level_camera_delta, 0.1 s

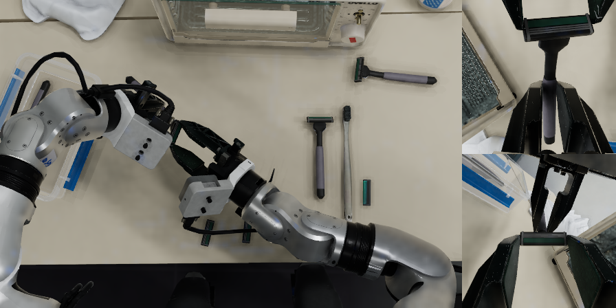R -97 746 149, -77 10 63, 39 -70 60, 38. L -134 760 194, 46 85 26, -57 51 -65, 11. Camera 842, -4 99 17, 100 4 0

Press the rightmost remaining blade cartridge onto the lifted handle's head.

R501500501500501499510 L502499499500501499489
